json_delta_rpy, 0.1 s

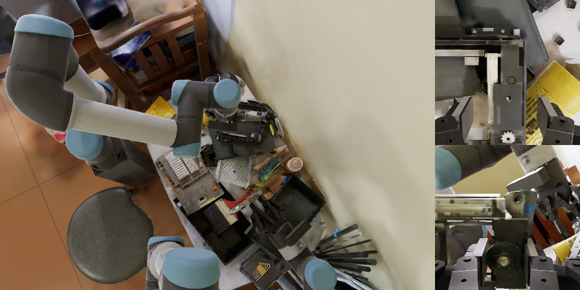R 402 -138 248, -16 99 0, 85 14 -50, 28. L 453 164 124, -1 3 -100, -81 59 2, 51. Camera 281 -114 1318, 9 17 -98, 89 -46 0

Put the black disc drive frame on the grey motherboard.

{"right": {"grip": 0.00}, "left": {"position": {"x": -0.1, "y": 0.2, "z": -6.2}, "rotation": {"roll": -0.2, "pitch": 0.1, "yaw": 0.1}}}
